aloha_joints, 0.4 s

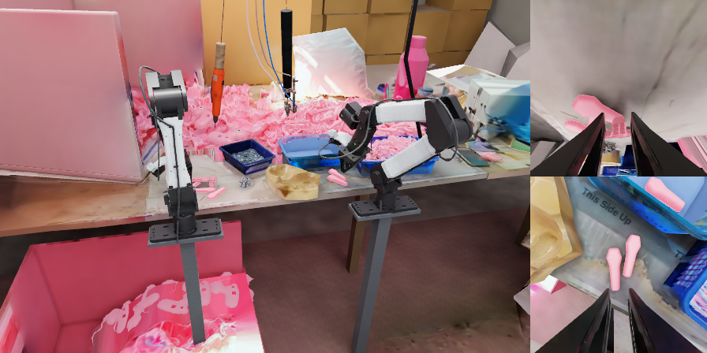R joints 20 48 28 -48 0 -13, 173 -244 67, 35 13 -93, 54 -84 8, 25. L joints 6 97 55 -52 14 -89, 264 293 31, -3 -25 -97, 100 7 -5, 35. Camera -950 274 727, 85 -18 -50, -20 -98 0
[0.096, 1.689, 0.964, -0.904, 0.246, -1.550, 0.36, 0.357, 0.844, 0.490, -0.834, -0.002, -0.229, 0.25]

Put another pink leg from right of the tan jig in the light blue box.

[0.093, 1.660, 0.956, -0.899, 0.243, -1.553, 0.00, 0.371, 1.152, 0.571, -0.835, 0.002, -0.216, 0.35]
